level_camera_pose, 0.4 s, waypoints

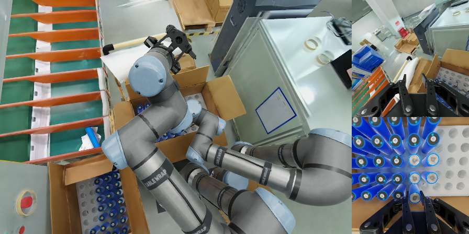R 135 924 273, -1 100 0, 95 1 30, 36. L 21 482 434, 15 61 78, 76 43 -49, 50. Camera 1083, 11 93 35, 99 -11 0
R534731318499600500595501530036 L505621358515561578576543451050

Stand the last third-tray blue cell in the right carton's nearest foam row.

R534725318500600500595500530051
